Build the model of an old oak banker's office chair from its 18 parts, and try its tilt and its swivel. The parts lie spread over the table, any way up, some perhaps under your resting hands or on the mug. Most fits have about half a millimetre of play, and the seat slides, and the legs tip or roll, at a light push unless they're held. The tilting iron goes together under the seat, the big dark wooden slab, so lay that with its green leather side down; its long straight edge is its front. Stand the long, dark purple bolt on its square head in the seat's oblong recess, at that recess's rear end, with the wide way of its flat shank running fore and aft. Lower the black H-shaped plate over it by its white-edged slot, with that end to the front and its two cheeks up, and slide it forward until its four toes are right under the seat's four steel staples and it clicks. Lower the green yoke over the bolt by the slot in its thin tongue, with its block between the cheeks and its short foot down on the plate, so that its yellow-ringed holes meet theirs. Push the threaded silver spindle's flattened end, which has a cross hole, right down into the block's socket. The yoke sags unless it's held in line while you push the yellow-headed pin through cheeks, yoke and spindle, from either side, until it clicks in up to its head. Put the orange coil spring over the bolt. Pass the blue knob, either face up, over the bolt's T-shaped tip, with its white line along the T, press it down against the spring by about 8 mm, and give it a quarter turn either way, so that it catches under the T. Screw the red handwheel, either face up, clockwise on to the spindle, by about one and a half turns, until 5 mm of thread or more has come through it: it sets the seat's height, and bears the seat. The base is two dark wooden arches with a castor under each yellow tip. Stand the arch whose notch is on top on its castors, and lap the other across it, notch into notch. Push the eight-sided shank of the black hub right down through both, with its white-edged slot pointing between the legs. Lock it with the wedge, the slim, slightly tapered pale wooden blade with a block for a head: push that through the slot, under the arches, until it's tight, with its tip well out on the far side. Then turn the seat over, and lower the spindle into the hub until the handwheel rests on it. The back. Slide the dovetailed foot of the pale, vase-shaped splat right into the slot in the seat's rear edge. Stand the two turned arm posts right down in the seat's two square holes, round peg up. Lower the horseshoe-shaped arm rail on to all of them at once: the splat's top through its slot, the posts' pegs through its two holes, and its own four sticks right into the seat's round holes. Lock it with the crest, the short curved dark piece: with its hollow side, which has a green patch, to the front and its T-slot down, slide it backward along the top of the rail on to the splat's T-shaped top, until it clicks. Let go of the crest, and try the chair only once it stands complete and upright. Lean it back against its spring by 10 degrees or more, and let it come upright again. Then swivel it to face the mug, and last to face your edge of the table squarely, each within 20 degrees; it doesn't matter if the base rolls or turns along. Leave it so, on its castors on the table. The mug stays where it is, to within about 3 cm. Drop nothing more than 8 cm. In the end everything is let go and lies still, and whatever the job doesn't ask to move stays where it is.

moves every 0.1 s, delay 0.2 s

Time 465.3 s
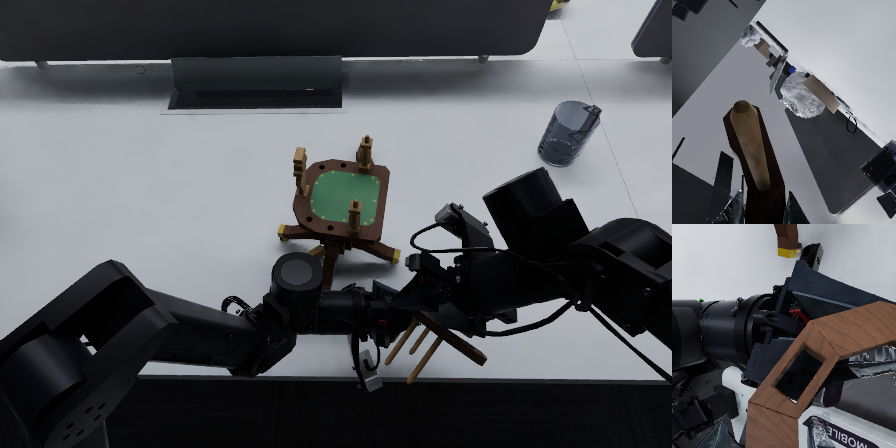C557 R516629304434575510574567488040 L528648311599515503487570571019

R500501500499500500474
R501501500499501500477 L500502502
R501501499499501500478 L500502502
R500501499499501500478 L500502501
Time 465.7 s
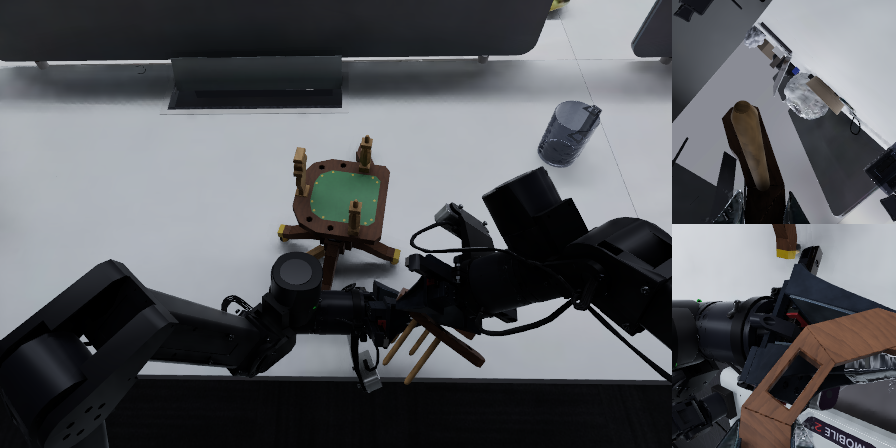C557 R516630304434575510574566488024 L528648311599515502488570571019

L500501501
L500501502
L500502502
L500502501
hold
L500501502
L500501502
L500501502
L500501502
L500501502
L500501502
L500501502
L500501502
L500501502501499500518
L500501502501499500518
L499500502500499500515
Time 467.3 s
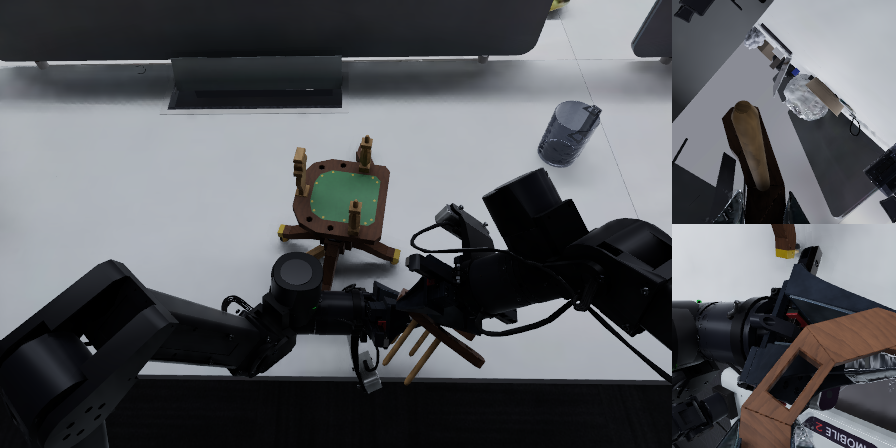C557 R516630304434575510574566487024 L528648311599515501488570570020

L499498497
L500498496500503499500
L500498496500503499500
L500497495500503499500
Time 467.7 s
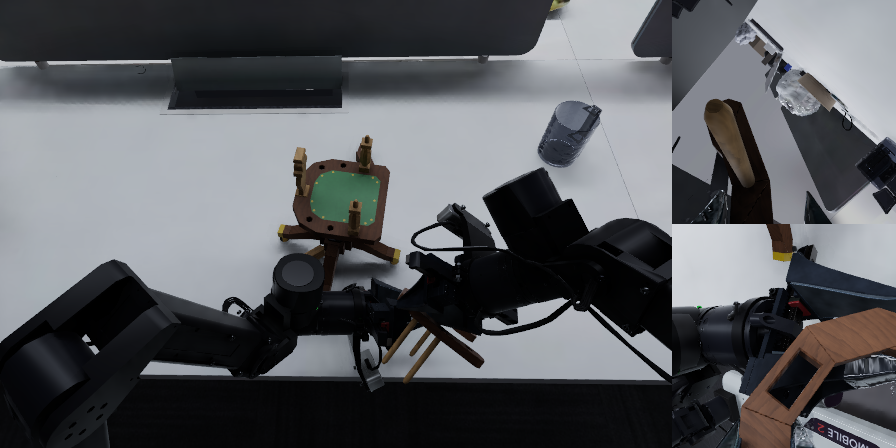C557 R516630304435575510574566485024 L528649312599516505485569571036

L491496495499503499500
L482496496499503499500
L474494495498503499500
L471494495497502499500
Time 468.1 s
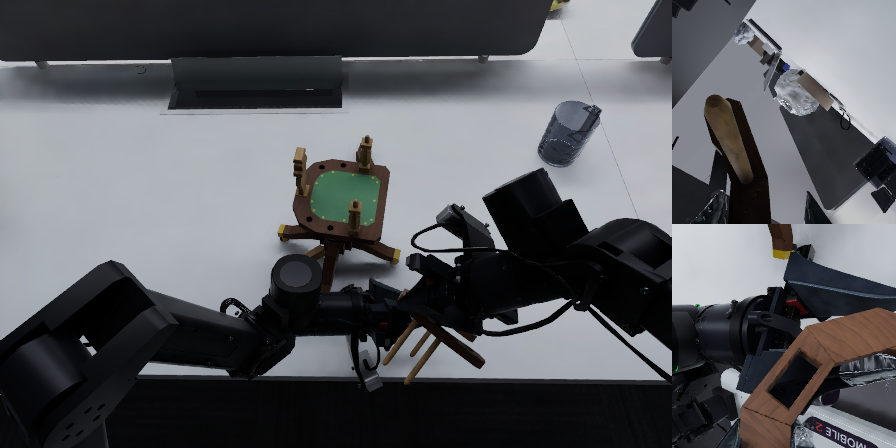C557 R516630304435575510574566486024 L527649312598516506484569570036

R500491503 L469494497484495499500
R499481506501499500490 L468495500472488499500
R496464512506494498490 L466497509460480497500
R493454515511489495490 L465500514453475495500
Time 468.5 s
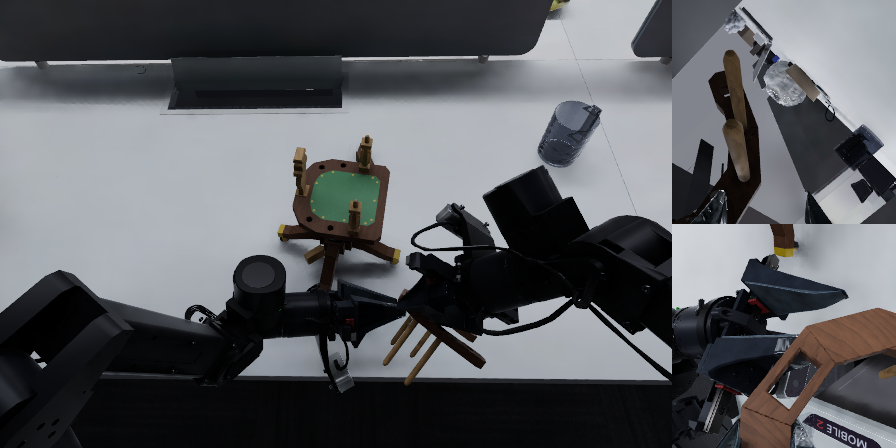C557 R516628304435575509574566487024 L515647313598517513479576561036

R489448520519484490490 L465501517450472491500
R487447524526481486490 L466501518451471488500
R485452530531482482490 L466502520452469484500
R483456533533484480490 L466503520453468482500
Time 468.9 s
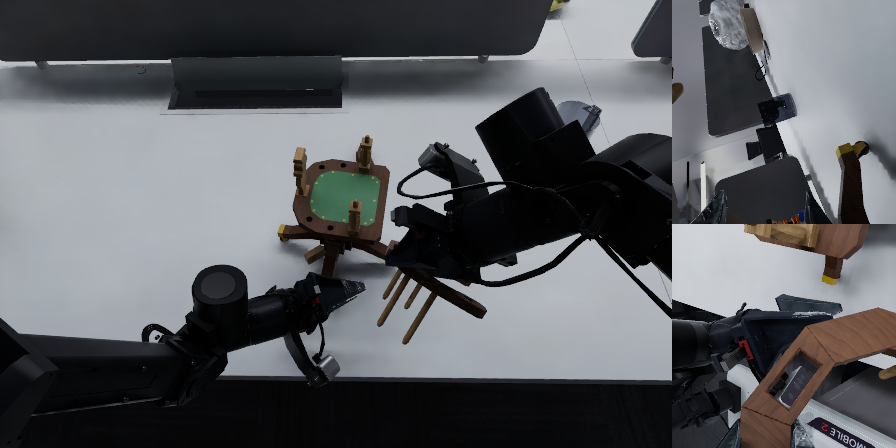C557 R511609311437577513578562509024 L502646320590522537474596506036

R479466539534490479490 L466504521456468478500
R476473544535495478490 L466504521458467476500
R472490550531502481490 L465505522461466472500
R470504553527507485490 L465503524464465470500
